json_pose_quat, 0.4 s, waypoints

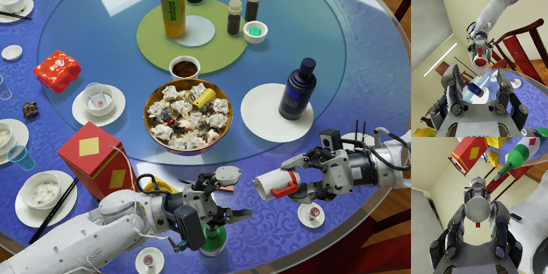R 359 -122 330, 19 90 -38, -69 -15 -70, 52. L 344 -36 331, -7 -96 26, -69 -15 -71, 78. Camera 137 77 900, 51 -9 -85, -18 -98 0
{"right": {"position": [0.359, -0.122, 0.330], "rotation": [0.538, -0.747, 0.365, 0.137], "gripper": 0.052}, "left": {"position": [0.344, -0.036, 0.331], "rotation": [0.313, 0.201, -0.573, 0.730], "gripper": 0.078}}

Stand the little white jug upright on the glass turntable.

{"right": {"gripper": 0.012}, "left": {"position": [0.347, -0.061, 0.329], "rotation": [0.314, 0.202, -0.572, 0.730]}}
